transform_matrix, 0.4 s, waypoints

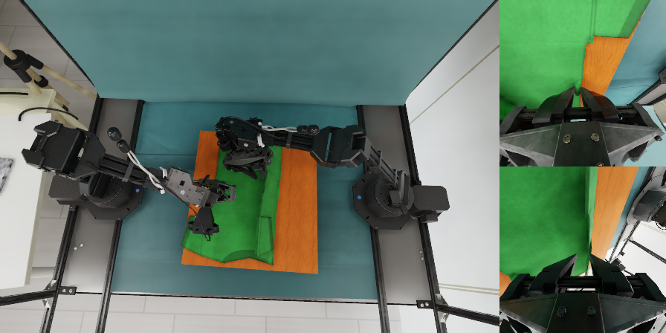R 39 -35 133, -38 -49 -78, -5 -84 55, 26. L 5 107 90, 35 0 -94, 7 100 2, 11. Camera -225 -14 959, 33 1 -94, 3 -100 0
right matrix: 0.925 -0.049 -0.377 0.039 -0.245 -0.835 -0.493 -0.035 -0.291 0.548 -0.784 0.133; gripper: 0.026
left matrix: -0.934 0.072 0.351 0.005 0.076 0.997 -0.002 0.107 -0.350 0.025 -0.936 0.090; gripper: 0.011

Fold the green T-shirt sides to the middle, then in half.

right matrix: 0.929 -0.052 -0.366 0.035 -0.239 -0.840 -0.487 -0.033 -0.282 0.540 -0.793 0.138; gripper: 0.027
left matrix: -0.934 0.072 0.351 0.005 0.077 0.997 -0.002 0.107 -0.350 0.025 -0.937 0.090; gripper: 0.000
